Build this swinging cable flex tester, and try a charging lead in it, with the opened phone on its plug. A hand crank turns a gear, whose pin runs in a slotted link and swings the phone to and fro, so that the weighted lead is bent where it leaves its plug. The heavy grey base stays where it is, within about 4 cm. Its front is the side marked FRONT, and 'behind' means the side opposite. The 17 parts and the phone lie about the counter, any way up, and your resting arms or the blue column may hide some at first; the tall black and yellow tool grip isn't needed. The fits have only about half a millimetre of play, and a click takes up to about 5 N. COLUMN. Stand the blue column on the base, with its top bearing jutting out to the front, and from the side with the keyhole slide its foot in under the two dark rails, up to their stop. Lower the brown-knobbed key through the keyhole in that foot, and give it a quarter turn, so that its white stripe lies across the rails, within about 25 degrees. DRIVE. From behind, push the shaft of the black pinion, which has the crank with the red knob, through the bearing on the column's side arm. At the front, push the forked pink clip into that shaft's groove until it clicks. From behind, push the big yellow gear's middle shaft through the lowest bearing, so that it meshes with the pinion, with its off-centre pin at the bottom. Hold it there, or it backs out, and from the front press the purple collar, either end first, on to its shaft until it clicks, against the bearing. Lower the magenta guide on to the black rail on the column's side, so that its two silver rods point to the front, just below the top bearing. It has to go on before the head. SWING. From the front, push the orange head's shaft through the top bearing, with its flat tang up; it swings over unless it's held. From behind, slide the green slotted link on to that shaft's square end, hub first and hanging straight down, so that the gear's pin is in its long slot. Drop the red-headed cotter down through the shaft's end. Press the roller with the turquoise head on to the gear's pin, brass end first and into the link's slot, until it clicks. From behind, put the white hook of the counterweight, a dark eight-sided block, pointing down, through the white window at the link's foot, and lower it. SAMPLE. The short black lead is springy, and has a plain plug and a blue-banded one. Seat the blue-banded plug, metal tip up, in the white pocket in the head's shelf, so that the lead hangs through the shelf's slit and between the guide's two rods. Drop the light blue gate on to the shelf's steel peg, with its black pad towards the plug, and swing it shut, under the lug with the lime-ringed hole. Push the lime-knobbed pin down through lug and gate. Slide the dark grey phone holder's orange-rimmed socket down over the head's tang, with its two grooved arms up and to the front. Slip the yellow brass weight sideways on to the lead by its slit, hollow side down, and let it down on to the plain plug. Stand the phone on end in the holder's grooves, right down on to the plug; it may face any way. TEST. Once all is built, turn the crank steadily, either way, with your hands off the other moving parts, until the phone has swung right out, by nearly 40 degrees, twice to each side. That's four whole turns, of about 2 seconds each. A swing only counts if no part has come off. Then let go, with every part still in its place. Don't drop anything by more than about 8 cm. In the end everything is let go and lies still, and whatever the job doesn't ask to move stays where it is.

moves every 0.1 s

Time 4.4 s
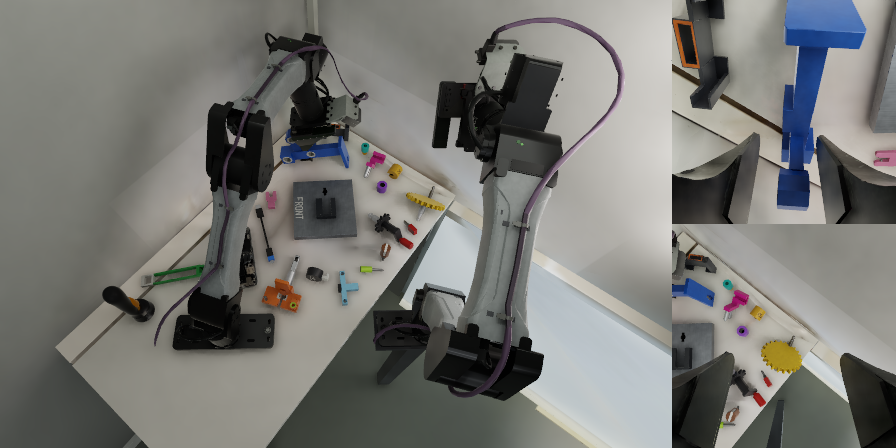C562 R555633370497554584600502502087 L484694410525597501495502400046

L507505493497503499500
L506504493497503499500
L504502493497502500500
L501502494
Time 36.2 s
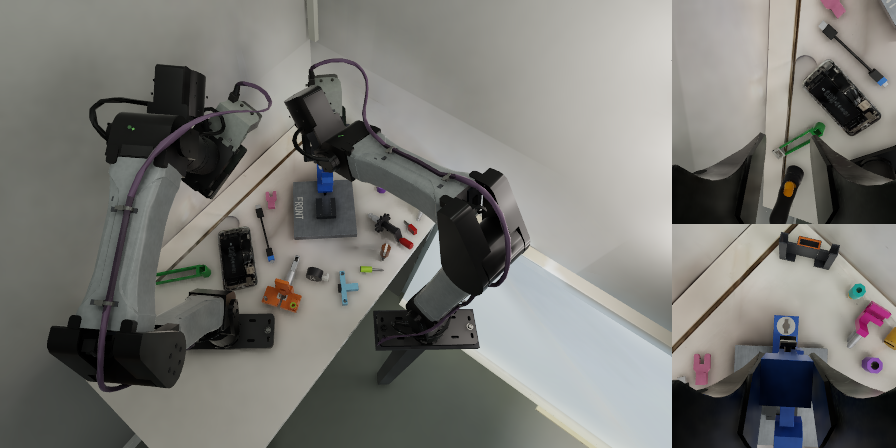C562 R493668388493561579600500510034 L443650353504586550579528445036

R499507497
R500507497
R501506498
R501505498
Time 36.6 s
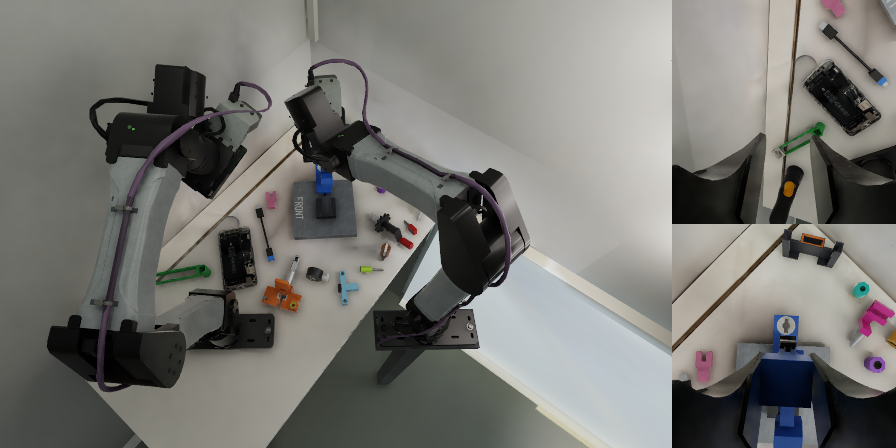C562 R492668388492562578599500511034 L443650353504586550579528445036

R502505499
R502505499
R501504499
R500503499
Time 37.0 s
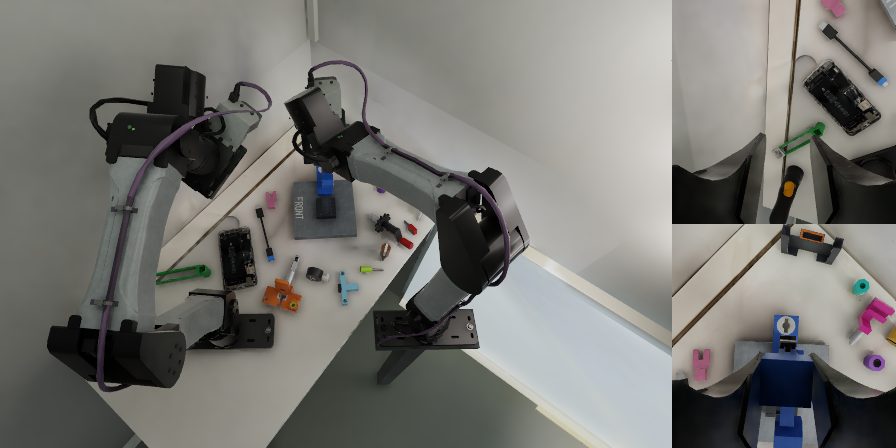C562 R493669388492563578599499511034 L443650353504586550579528445036

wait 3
R501501501499501500490
R502501501497501500490
R501501500495501501490
R500502499494500501490
R500502499494500501490
